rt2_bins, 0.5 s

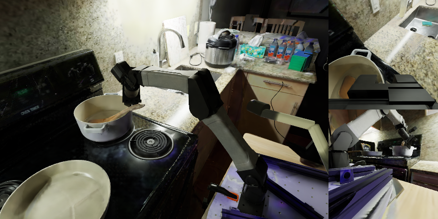R 577 -95 152, 53 -50 -69, -76 -64 -11, 8. Camera 65 471 629, 42 -72 -55, -86 -51 0

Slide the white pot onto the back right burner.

0 128 128 128 128 128 128 255
